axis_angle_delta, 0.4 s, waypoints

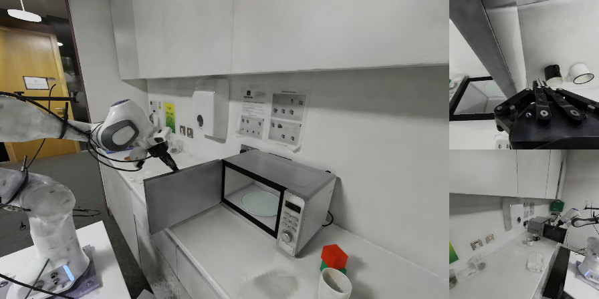R 425 -114 233, 52 -5 -85, 11 99 1, 0. Camera 97 -789 571, 64 71 -31, 75 -66 3

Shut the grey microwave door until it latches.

position: -1.7 -6.1 0.0; rotation: -0.07 0.99 -0.09 2.6; gripper: 0.0
